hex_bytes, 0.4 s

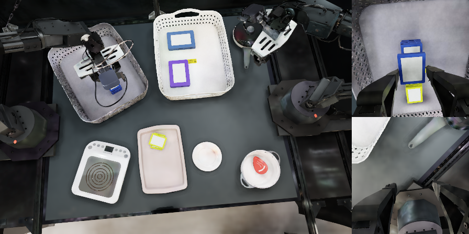R 271 691 396, 0 100 -1, 72 0 69, 52. L -237 747 366, 5 100 -8, -85 0 -52, 40. Camera 833, -1 96 28, 100 1 0

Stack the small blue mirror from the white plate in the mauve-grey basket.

8008008008008008000677FC7FD7F98008008005C5
